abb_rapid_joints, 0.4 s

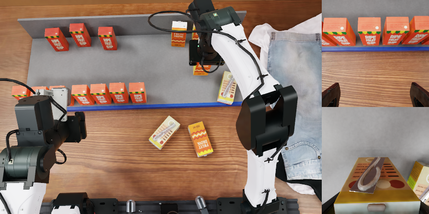R joints 17 124 114 -72 4 19, 436 -123 130, 13 -2 -99, -3 -100 2, 49. L joints 1 51 51 -55 0 0, 239 251 212, 58 0 -81, 1 -100 1, 69. Camera 38 2 901, 31 1 -95, -1 -100 -2
T_ROB_R: MoveAbsJ [17.4,124.5,114.1,-72.1,3.7,18.7], vmax, fine, tool0;
T_ROB_R: g_MoveTo 48.9;
T_ROB_L: MoveAbsJ [0.8,50.9,51.5,-54.9,0.3,0.3], vmax, fine, tool0;
T_ROB_L: g_MoveTo 68.7;

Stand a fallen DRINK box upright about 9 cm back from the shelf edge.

T_ROB_R: MoveAbsJ [16.6,125.6,111.3,-66.7,2.3,15.5], vmax, fine, tool0;
T_ROB_R: g_MoveTo 42.7;
T_ROB_L: g_MoveTo 68.5;
